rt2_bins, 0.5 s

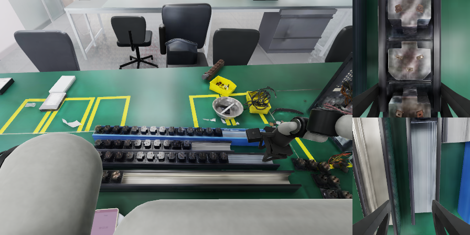R 409 -260 124, 3 18 -98, 100 -6 2, 49. L 350 479 48, -1 -43 -90, -100 1 1, 62. Base. Camera 62 60 670, 70 0 -72, 0 -100 0

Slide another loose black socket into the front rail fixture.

0 135 82 128 126 127 125 113 128 128 128 128 128 128 195 128 128 128
